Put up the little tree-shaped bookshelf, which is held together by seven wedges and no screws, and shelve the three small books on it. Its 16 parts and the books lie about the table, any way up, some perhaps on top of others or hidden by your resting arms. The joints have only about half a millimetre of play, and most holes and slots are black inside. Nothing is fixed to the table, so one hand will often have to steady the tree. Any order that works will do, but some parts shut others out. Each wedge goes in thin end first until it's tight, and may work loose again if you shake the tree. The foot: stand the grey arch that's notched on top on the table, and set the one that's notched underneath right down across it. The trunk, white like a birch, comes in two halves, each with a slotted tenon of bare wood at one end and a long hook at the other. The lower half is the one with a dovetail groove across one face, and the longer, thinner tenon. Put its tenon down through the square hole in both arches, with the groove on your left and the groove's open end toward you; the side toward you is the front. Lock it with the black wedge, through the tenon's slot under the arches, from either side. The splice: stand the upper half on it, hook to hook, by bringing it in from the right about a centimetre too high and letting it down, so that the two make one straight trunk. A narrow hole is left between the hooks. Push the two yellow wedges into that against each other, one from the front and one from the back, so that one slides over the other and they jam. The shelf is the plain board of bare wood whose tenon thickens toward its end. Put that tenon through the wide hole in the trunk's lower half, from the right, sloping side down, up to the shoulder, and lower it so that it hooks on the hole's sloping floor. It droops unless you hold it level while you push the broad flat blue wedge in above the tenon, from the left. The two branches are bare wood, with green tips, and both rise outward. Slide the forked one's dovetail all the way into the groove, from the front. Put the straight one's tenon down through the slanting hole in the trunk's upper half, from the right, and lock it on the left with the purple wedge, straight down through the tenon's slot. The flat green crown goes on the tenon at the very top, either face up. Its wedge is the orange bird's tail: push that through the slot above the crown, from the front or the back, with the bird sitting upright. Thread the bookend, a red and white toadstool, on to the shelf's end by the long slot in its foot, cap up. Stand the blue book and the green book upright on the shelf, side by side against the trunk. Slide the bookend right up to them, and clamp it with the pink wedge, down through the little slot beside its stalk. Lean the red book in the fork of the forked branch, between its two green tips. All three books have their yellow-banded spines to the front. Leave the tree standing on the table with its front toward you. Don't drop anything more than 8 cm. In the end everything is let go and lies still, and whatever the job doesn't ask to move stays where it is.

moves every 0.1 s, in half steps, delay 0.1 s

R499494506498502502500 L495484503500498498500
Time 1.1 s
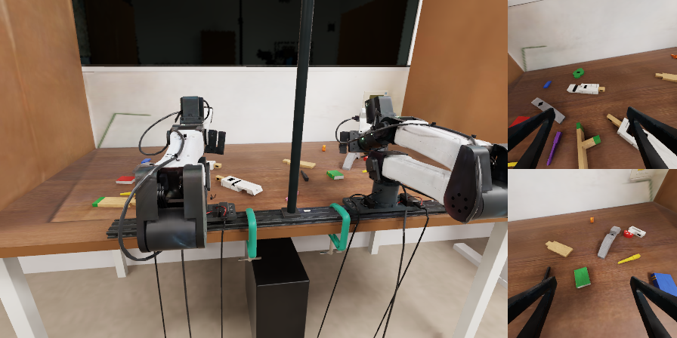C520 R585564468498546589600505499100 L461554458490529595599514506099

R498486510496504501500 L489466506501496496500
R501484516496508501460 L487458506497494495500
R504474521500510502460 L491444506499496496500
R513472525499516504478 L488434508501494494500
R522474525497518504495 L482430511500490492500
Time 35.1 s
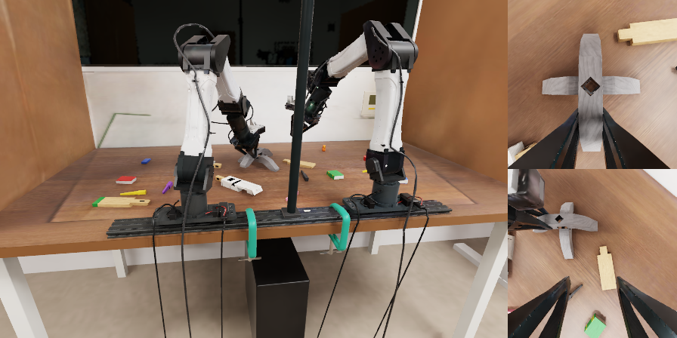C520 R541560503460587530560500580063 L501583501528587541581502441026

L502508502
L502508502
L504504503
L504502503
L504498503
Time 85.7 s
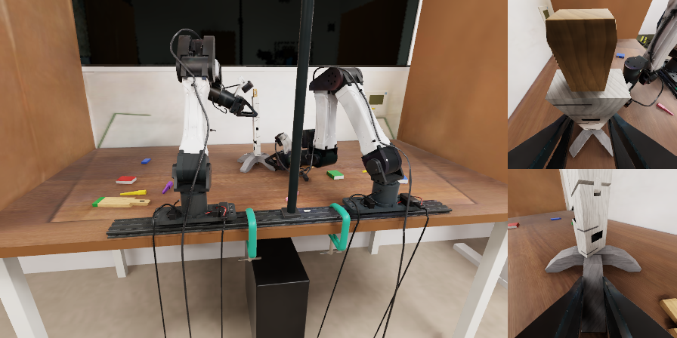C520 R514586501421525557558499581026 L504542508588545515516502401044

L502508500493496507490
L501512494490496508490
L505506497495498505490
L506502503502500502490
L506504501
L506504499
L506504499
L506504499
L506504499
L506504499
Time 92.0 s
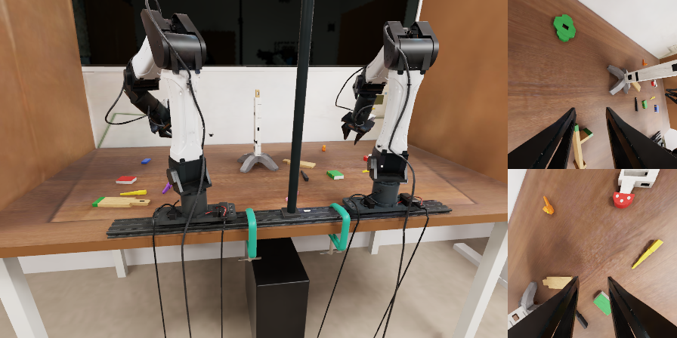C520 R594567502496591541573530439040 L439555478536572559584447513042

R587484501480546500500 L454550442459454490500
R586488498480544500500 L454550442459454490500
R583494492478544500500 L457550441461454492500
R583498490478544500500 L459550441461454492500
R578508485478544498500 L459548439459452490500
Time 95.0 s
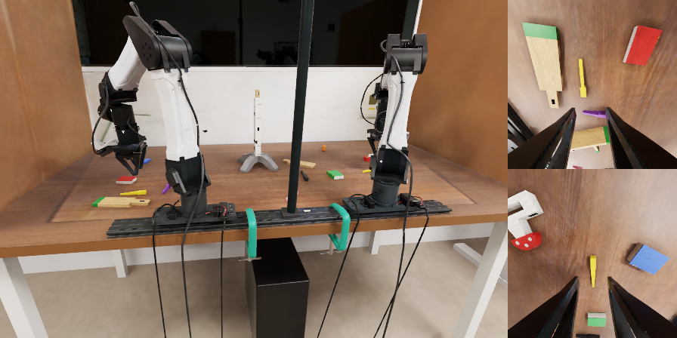C520 R620580495505600503529501404040 L409578446504600504492496600042

L509532475485498495500
L509532475485500495500
L509530475485500495500
L508524479487500495500
L505514487492500498500
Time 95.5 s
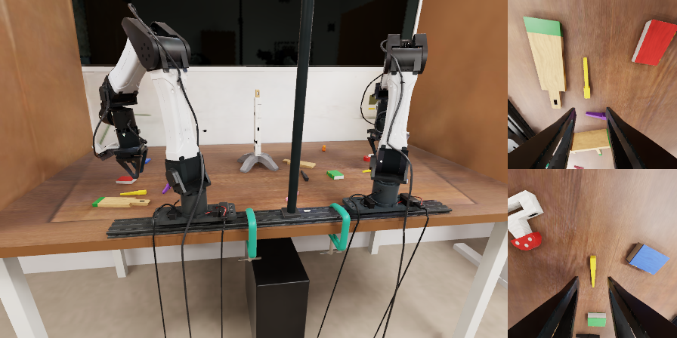C520 R620580495505600503529501404040 L410581444505600500492500600042

L502506492
L503504496
hold
hold
hold
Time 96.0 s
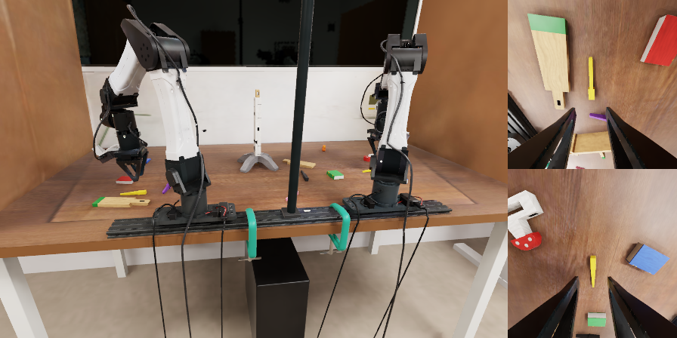C520 R620580495505600503529501404040 L410582443506600497492503600042

hold
R498520502 L500520500504498499500
R493536503 L498536500506496499500
R491536496496500499500 L503534496505496497500
R493534493 L506530499503498494500
R501528496 L506526503
R503526496 L506526503
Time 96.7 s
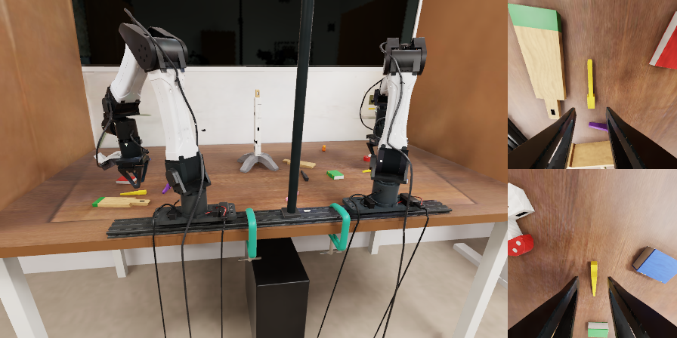C520 R620586495505600503528502404040 L410588443504600498492502600042

R499520494 L506518501
R499516496 L504514503
R501516496 L502512502
R501518496 L502516502
R499516494 L504512503
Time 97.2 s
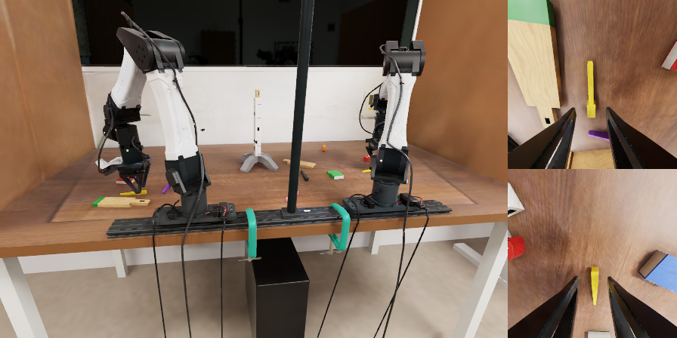C520 R620590495505600503528502404040 L410593443505600498491502600042

R501514496 L504510503
R501512496 L504510503
R501508496 L501506504
R501506496 L504504503
R501502496 L501500504
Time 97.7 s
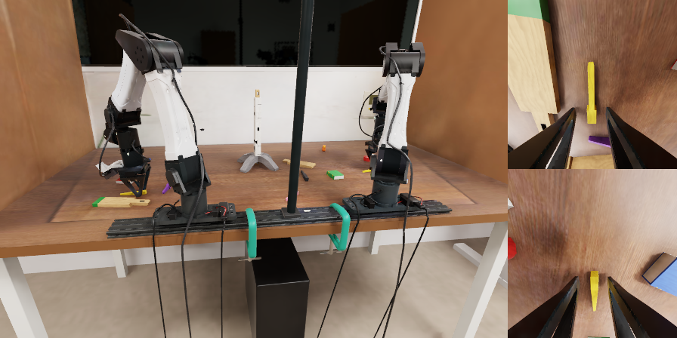C520 R620592495505600503528501404040 L410595443505600498491502600042

R501502496 L501500504
R501502496 L501500504
L501498504
L501498504
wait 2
R500500500500500500461 L500500502502500500460
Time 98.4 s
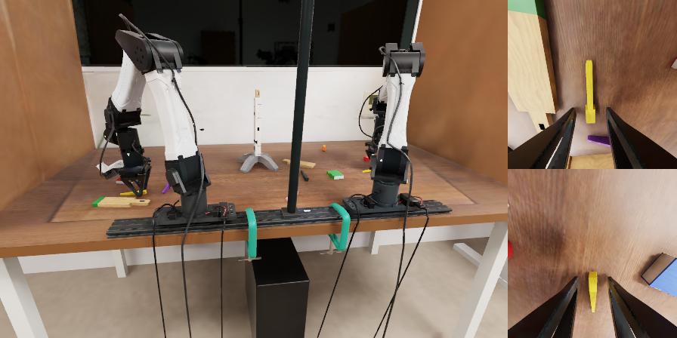C520 R621592495506600502528501404040 L411595443506600499491501600042

R500500500500500500461 L500500500500500500460
R500500500500500500487 L500500500500500500485
R500500500500500500492 L500500498500500500490
R500500500500500500492 L500500498500500500490
R500500500500500500492 L500500500500500500490
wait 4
R502460509504500499492 L491464504503500505490
R504420519509500498492 L482428509505500507490
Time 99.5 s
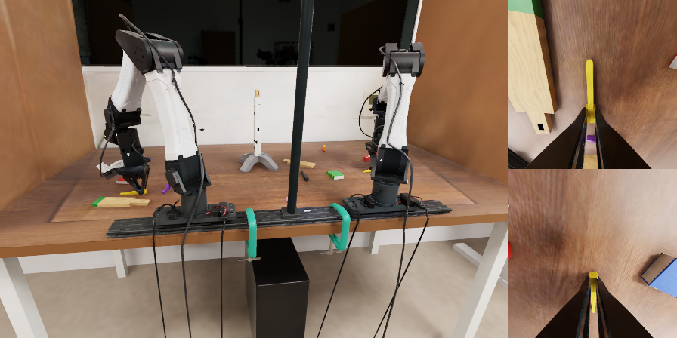C520 R621592495506600502528500404009 L411595443506600500491501600011

R481408533515492505492 L487420534504510509490
R461402554528482514492 L486424562504522511490
R459424545526484515492 L494450552502520509490
R440444545525480519492 L512470555501520504490
R429452551524478521492 L527484562502518502490
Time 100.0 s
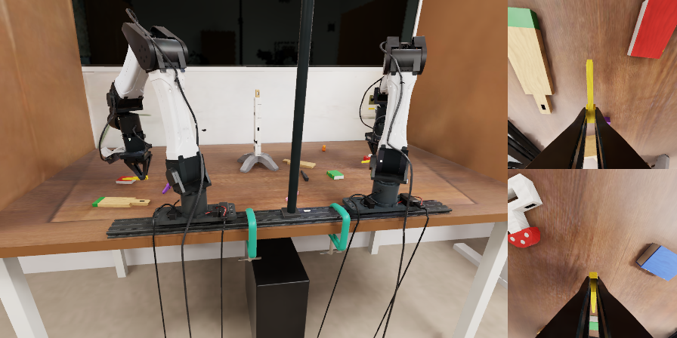C520 R618583496501600506532505405009 L412585450505600500498500600011

R418450555528476526492 L538488577502520500490
R437452549525482519492 L525490558502512500490
R431456550524482521492 L526490554502510500490
R420462554524480525492 L536490558500512500490
R408466555523476529492 L546490568500516500490
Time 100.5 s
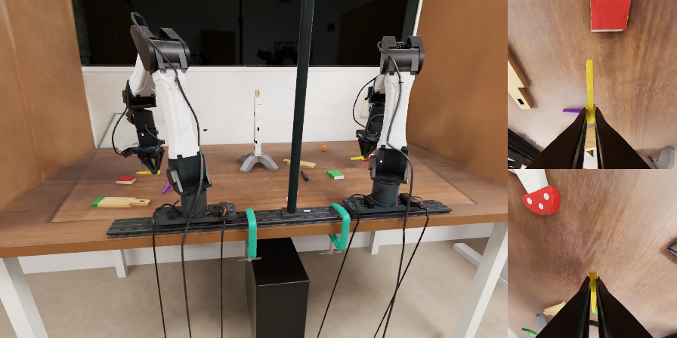C520 R607582501488599511540515410009 L419584460506600499510501599011

R401464558523476531492 L550490569500514500490
R399464560523478531492 L551490565500512500490
R397466557522478533492 L553488565500512500490
R396470553520478534492 L554488566502514500490
R394472551520478534492 L556486566502514500490
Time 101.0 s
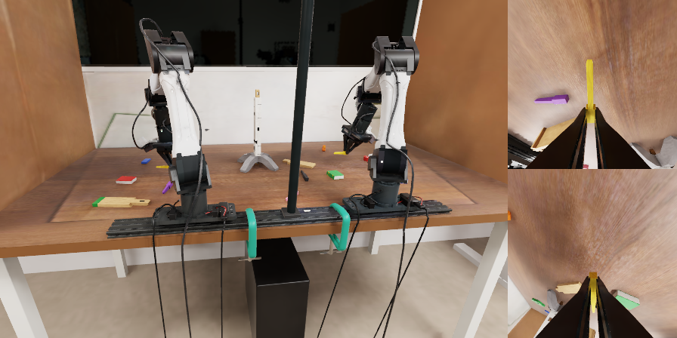C520 R590580508471594519548531418009 L431584473506600497523502597011

R399472548518478534492 L556486560500512500490
R397470545518478534492 L560488560500512500490
R399468548518478534492 L562490561502514500490
R399468546518478534492 L563490561502514500490
R396468545517478536492 L552512549502512500490
